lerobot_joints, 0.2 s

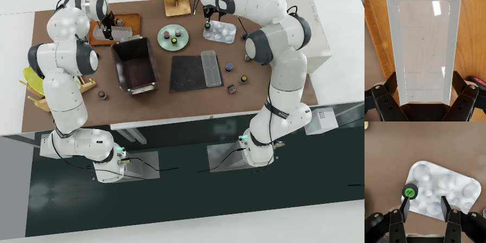R joints 12 30 0 -87 -2 118 13, 676 -255 77, 0 -1 -100, 2 -100 1, 56. L joints -13 34 3 -90 -2 125 -84, 694 344 22, 0 0 -100, 98 -19 0, 87. Camera -209 7 1086, 28 -2 -96, -10 -99 -1
{"right_j1.pos": 12.1, "right_j2.pos": 30.2, "right_j3.pos": 0.2, "right_j4.pos": -87.4, "right_j5.pos": -1.6, "right_j6.pos": 117.5, "right_j7.pos": 13.4, "right_grip.pos": 64, "left_j1.pos": -12.8, "left_j2.pos": 33.6, "left_j3.pos": 3.3, "left_j4.pos": -89.9, "left_j5.pos": -2.2, "left_j6.pos": 124.8, "left_j7.pos": -84.2, "left_grip.pos": 100}

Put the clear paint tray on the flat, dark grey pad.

{"right_j1.pos": 12.0, "right_j2.pos": 30.4, "right_j3.pos": 0.3, "right_j4.pos": -87.2, "right_j5.pos": -1.2, "right_j6.pos": 117.6, "right_j7.pos": 13.5, "right_grip.pos": 65, "left_j1.pos": -12.8, "left_j2.pos": 33.6, "left_j3.pos": 3.3, "left_j4.pos": -89.9, "left_j5.pos": -2.2, "left_j6.pos": 124.8, "left_j7.pos": -84.2, "left_grip.pos": 100}
